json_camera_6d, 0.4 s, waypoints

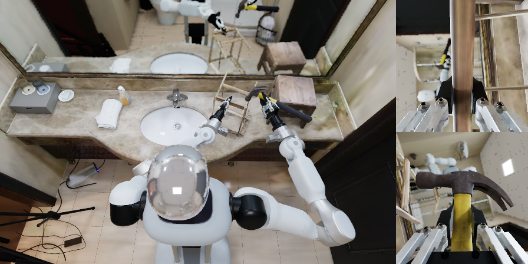R 318 -181 1106, -36 -88 32, 23 -41 -88, 27. L 187 -190 1268, 51 -71 49, -6 53 84, 22. Camera 1294, 1 -50 -86
{"right": {"position": [0.318, -0.181, 1.106], "rotation": [-0.905, 0.244, -0.348, 0.228, -0.412, -0.882], "gripper": 0.027}, "left": {"position": [0.187, -0.190, 1.268], "rotation": [0.856, 0.463, -0.232, -0.060, 0.534, 0.843], "gripper": 0.022}}

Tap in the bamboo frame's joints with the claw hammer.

{"right": {"position": [0.318, -0.182, 1.106], "rotation": [-0.906, 0.243, -0.347, 0.227, -0.413, -0.882], "gripper": 0.000}, "left": {"position": [0.185, -0.192, 1.262], "rotation": [0.828, 0.497, -0.261, -0.050, 0.528, 0.848], "gripper": 0.000}}
